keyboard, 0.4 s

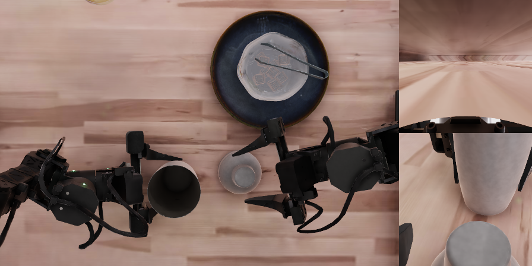R 95 640 -93, -89 39 -24, -26 1 97, 79. L -27 687 -103, 97 25 4, -4 0 100, 70. Camera 722, 2 100 -2, 100 -2 0

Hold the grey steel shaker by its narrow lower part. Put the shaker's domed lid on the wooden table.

R> r24 s1 L> x6
